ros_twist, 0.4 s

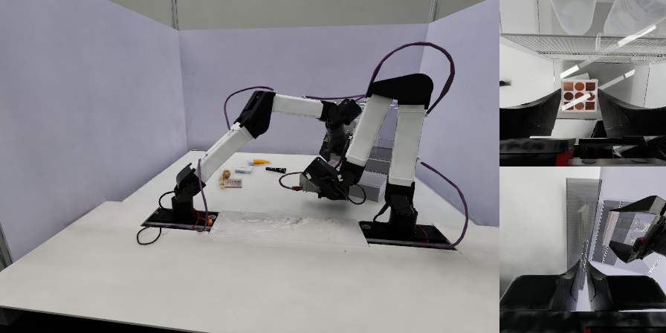R 220 -192 50, 95 -14 -27, 27 -2 96, 10. L 338 -194 99, 62 -32 -71, -46 -89 -1, 73. Camera -674 9 403, 94 13 -32, 14 -99 0

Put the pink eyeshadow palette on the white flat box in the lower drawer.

right_twist: {linear: {x: 0.000, y: 0.000, z: 0.000}, angular: {x: 0.00, y: 0.00, z: 0.00}}
right_gripper: {position: 0.000}
left_twist: {linear: {x: 0.000, y: 0.000, z: -0.003}, angular: {x: -0.01, y: 0.00, z: 0.01}}
left_gripper: {position: 0.056}
